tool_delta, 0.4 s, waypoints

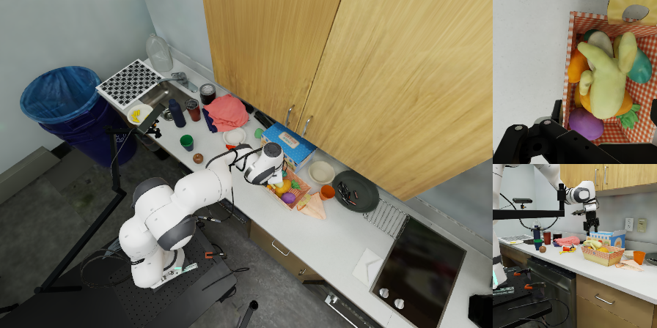R 146 1078 483, 10 99 13, 62 -16 77, 87. Camera 1277, 1 89 46, 100 -1 0

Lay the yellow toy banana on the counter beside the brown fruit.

R499506565499500500501
